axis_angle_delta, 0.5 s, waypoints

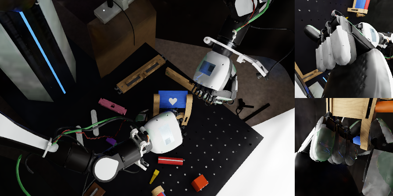R 449 47 101, -70 63 -34, -66 -75 -6, 14, tips 38 91 68, 39 52 72, 24 75 5, 40 72 -8, 55 70 -20. L 562 199 143, 23 14 -96, -2 -99 -15, 24, tips 17 -98 81, 18 -47 82, 14 -73 18, 31 -73 7, 48 -74 -3. Camera 647 -201 913, -28 30 -91, 73 68 0

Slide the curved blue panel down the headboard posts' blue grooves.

right position: -0.3 0.4 -1.7; rotation: 0.79 -0.08 0.61 1.3; gripper: 0.0; thumb: 0.0 0.1 0.0; index: 0.0 0.0 0.0
left position: 0.4 1.2 -0.5; rotation: -0.21 0.47 0.86 6.7; gripper: 3.0; thumb: 0.0 0.1 0.0; index: 0.0 -0.1 0.0
